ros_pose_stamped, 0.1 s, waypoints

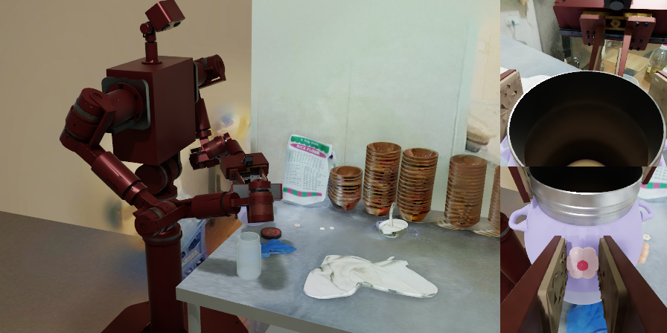R 414 -164 199, -34 81 -47, 92 39 0, 15. L 393 -108 221, 61 -77 -18, -79 -62 0, 67. Camera 955 -1677 881, -32 88 -34, 94 34 0
right_pose: {position: {x: 0.4140, y: -0.1640, z: 0.1995}, orientation: {x: -0.475, y: -0.715, z: -0.284, w: 0.427}}
right_gripper: {position: 0.0148}
left_pose: {position: {x: 0.3930, y: -0.1076, z: 0.2210}, orientation: {x: 0.690, y: -0.337, z: 0.576, w: 0.280}}
left_gripper: {position: 0.0671}

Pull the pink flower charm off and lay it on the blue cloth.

right_pose: {position: {x: 0.4150, y: -0.1677, z: 0.2013}, orientation: {x: -0.478, y: -0.711, z: -0.289, w: 0.428}}
right_gripper: {position: 0.0000}
left_pose: {position: {x: 0.3939, y: -0.1076, z: 0.2216}, orientation: {x: 0.692, y: -0.334, z: 0.577, w: 0.279}}
left_gripper: {position: 0.0258}
